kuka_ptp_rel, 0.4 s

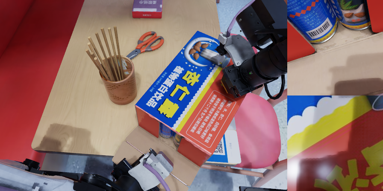R joints 30 77 61 -54 0 1, 256 -167 151, 30 16 -94, 48 -88 0, 0. L joints -102 86 32 -13 -50 -41, 71 24 66, 70 -40 -59, -64 -72 -27, 0. Camera -39 6 581, 50 8 -86, 8 -100 -5

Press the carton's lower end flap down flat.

L: PTP_REL {A1 2.48, A2 3.74, A3 -1.32, A4 7.41, A5 1.06, A6 -7.36}
